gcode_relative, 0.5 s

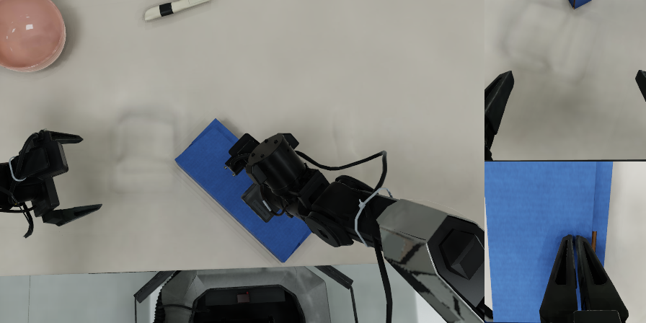R 330 -34 67, 34 33 -88, 69 -73 -1, 0. L 349 244 128, 18 -68 -71, -97 -26 0, 105. Camera 202 5 909, 19 -1 -98, -7 -100 0

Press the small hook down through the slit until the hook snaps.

T1 G91 G1 X8.5 Y-104.3 Z28.0 A6.4 B-4.1 C18.3 S69.2
T2 G91 G1 X0.0 Y0.0 Z0.0 A0.0 B0.0 C0.0 S106.0
